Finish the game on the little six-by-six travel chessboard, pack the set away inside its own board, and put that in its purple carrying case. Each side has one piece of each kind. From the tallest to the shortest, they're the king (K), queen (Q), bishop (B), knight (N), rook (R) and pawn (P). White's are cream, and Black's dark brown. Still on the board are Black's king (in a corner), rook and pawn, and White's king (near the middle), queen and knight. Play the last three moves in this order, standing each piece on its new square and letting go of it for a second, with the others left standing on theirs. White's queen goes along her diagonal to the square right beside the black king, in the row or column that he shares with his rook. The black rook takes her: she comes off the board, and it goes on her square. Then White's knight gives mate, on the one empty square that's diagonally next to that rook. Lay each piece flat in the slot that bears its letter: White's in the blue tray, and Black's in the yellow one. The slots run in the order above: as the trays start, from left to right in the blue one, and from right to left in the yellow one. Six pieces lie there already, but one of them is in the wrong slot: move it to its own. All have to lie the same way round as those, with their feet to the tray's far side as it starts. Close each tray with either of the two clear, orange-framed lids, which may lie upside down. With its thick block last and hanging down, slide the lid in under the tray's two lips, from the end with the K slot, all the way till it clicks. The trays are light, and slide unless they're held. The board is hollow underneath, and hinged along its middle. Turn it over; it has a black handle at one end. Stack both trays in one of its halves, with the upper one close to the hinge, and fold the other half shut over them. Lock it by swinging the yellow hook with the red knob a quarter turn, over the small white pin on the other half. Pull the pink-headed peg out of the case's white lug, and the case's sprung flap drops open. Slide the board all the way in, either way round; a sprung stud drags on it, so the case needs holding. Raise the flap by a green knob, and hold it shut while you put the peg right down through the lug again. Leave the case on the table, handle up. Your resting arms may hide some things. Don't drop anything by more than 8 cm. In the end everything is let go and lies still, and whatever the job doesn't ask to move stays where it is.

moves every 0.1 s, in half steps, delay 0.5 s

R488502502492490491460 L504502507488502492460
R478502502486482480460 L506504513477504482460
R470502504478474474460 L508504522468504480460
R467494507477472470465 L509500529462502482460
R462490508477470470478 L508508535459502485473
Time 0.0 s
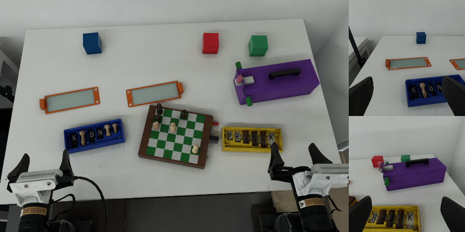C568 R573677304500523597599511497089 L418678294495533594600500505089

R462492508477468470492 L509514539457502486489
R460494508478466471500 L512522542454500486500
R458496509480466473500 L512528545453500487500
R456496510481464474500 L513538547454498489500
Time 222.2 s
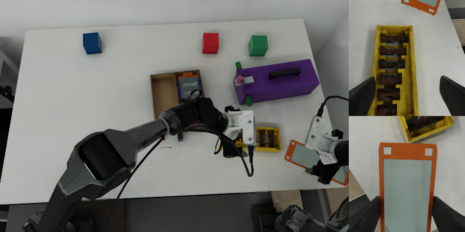C568 R594706296485598512546496589063 L548702313559579484488489401082

L510472518508494494500
L506484511505496496500
L503494503
hold
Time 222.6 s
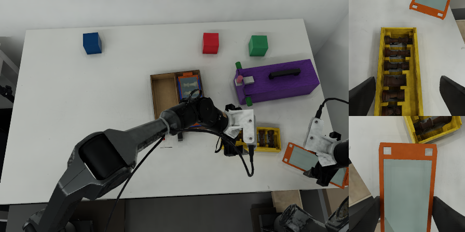C568 R592706295483598510546499589063 L549701315561578487489493401082

hold
hold
hold
L497520497498502504500
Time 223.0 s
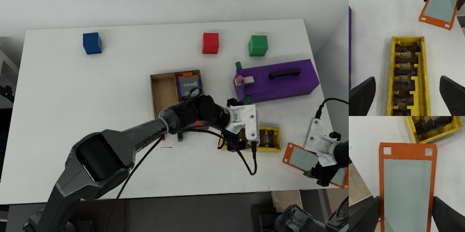C568 R592706295483598510546499589063 L550697317564577492491498400082

L497532497498502507500
L496542495498502510500
L497548497496502511500
L497544500498502510500
L497538500496502508500
L497534500497502505500
L497532497497502505500
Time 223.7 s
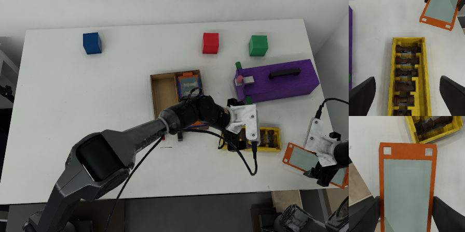C568 R592706295483598510546499589063 L550698317563577493491498400082

L497534497497502505500
L499530498497502505500
L499524498497502505500
L499518498
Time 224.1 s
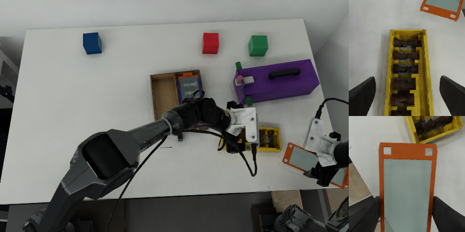C568 R592706295483598510546499589063 L550703317561579492491497400082

L497516497
L496516495
L496516495
L496512495
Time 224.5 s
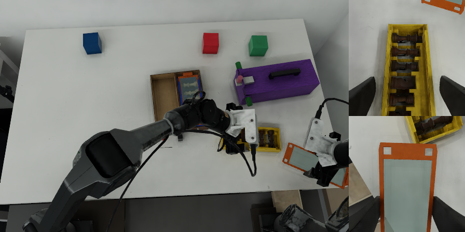C568 R592706295483598510546499589063 L550706317560580491491495401082

L497508497
hold
hold
hold
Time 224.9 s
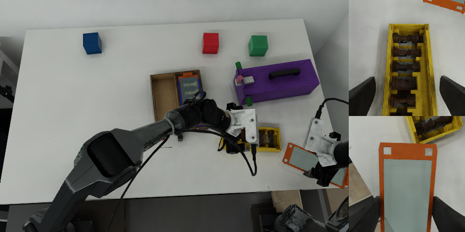C568 R592706295483598510546499589063 L550706318559580491491495401082

hold
L500500500500500500460
L500500500500500500460
L500500500500500500460
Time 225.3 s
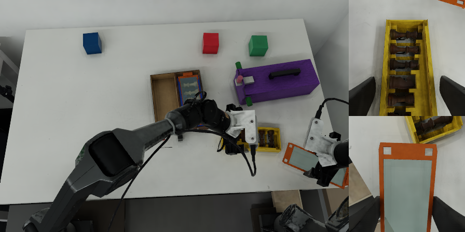C568 R592706295483598510546499589063 L550708317558581490490494401082

L498500501500500500460
L498500501500500500460
hold
L498492501
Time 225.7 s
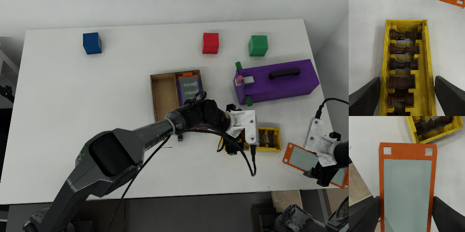C568 R592706295483598510546499589063 L550708317558581489490494401069

L497484500500504500490
L490486501500516500490
L484486503502528499490
L478488511503536500490
L475492513503540500490
L481494508502528499490
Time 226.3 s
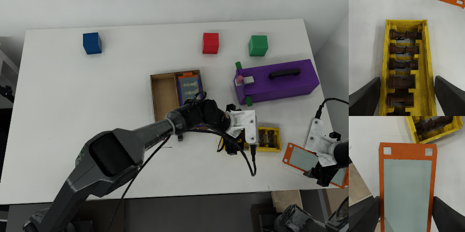C568 R592706295483598510546499589063 L550708317558581489490494401069

L483494504499526498490
L486494502499526498490
L486494499499528498490
L487498497499520498490
